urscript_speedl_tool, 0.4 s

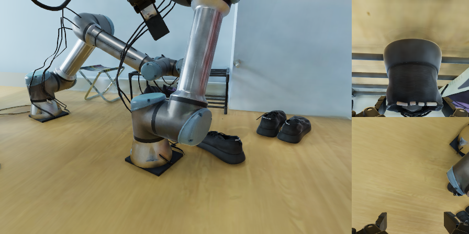R -20 5 340, 49 87 4, -7 0 100, 87. L 87 323 1174, 16 60 78, -98 0 20, 87. Camera 426, 0 38 93, 100 1 0

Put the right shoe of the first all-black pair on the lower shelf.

speedl(in_tool([0.000, 0.000, 0.000, 0.00, 0.00, 0.00]), a=5) # right
rq_move(0) # right
speedl(in_tool([-0.009, -0.001, -0.029, 0.03, 0.00, -0.04]), a=5) # left
rq_move(0) # left
